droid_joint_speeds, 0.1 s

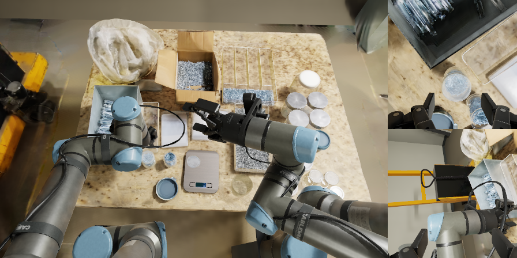R joints -31 -63 -139 4 96 88, 326 34 408, 42 85 -33, -14 -29 -95, 88. L joints -83 -74 -136 -62 89 -48, 332 202 115, 0 -1 -100, 82 -58 0, 68. Camera -14 20 1003, 45 0 -89, 2 -100 1

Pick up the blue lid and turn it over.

[0.00, 0.00, 0.00, 0.00, 0.00, 0.00, 0.00, -0.15, 0.20, -0.29, 0.09, 0.00, -0.04, 0.23]
